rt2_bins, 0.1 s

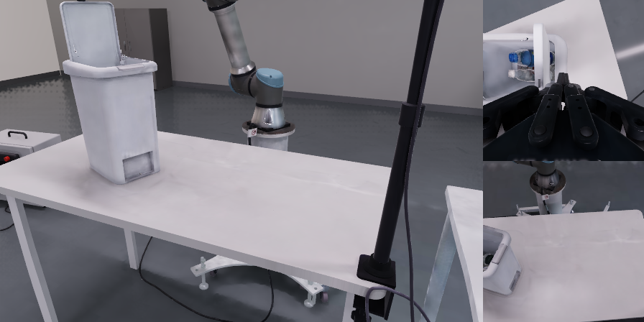R 696 -58 507, 27 2 -96, 13 -99 2, 0. Camera 1030 1127 484, -56 -72 -40, -79 61 0

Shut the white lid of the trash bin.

0 128 128 124 128 128 128 255
